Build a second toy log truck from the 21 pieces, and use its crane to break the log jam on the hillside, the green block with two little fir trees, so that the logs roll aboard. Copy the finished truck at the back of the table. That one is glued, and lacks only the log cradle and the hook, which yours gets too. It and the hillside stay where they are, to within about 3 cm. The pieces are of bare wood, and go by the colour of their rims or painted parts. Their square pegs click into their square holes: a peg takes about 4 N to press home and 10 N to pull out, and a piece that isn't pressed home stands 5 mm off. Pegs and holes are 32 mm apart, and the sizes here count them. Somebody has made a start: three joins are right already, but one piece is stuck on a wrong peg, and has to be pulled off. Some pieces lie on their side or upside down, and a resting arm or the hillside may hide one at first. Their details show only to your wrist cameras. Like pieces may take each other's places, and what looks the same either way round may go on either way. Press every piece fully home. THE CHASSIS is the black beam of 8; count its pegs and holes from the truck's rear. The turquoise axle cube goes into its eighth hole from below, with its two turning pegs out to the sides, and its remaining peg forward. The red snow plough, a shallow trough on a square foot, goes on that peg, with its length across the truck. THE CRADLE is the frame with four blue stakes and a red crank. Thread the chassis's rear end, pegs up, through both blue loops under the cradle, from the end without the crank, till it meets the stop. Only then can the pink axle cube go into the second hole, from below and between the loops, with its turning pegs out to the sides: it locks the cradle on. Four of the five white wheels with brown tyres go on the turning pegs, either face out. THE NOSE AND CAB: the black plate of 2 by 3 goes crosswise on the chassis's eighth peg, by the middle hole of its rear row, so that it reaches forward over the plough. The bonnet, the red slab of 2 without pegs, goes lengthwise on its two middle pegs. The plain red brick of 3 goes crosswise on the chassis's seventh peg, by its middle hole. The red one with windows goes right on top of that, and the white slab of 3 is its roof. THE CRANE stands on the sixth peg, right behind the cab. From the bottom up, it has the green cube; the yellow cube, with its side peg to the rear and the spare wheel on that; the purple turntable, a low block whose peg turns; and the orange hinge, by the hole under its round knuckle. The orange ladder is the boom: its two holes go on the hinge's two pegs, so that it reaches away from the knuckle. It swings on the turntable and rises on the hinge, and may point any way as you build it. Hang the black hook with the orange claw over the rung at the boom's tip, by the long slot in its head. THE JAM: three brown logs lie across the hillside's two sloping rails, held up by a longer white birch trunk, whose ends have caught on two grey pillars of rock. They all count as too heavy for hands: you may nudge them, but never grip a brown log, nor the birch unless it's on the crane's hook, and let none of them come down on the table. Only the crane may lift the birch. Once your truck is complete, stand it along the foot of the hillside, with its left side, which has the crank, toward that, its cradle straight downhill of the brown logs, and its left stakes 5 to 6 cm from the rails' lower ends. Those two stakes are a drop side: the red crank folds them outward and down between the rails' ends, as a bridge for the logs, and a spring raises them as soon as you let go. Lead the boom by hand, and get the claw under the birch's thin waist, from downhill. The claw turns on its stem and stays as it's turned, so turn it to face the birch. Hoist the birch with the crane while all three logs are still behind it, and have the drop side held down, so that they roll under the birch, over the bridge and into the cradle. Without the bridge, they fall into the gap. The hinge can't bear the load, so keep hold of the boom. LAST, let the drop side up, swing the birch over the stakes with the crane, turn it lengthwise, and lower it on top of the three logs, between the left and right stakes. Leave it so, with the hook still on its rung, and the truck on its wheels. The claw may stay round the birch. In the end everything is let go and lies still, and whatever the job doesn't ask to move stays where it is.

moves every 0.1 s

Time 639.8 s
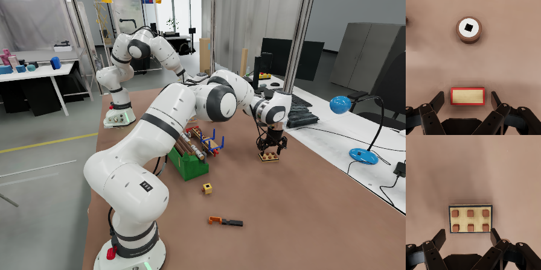C533 R591676463500600499599500514087e502568393 L518682580522597513552500415087e415547556

R504514502
R504514502
R504512502
R504512502
R504511502
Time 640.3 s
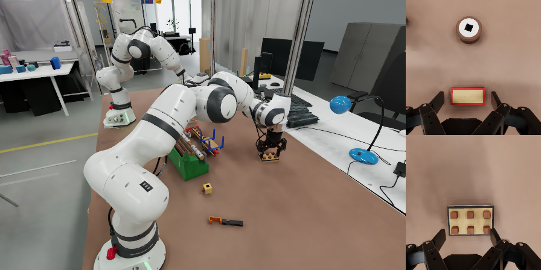C533 R591678463500600499599500514087e502569394 L518682580522597513552500415087e415547556

R504510502
R504508502
R504507502
R504506503
R504506502
R504506502
R504506502
R504506502
R504506502
R504506503
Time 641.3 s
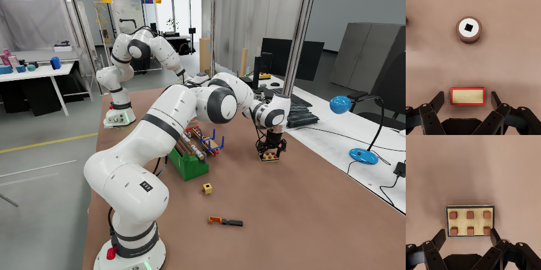C533 R591679462501600499599500514087e502569394 L518682580522597513552500415087e415547556

R504504503
R503502504
R503500505
R503499505
R503499505
R503499505
R503499505
R502500505
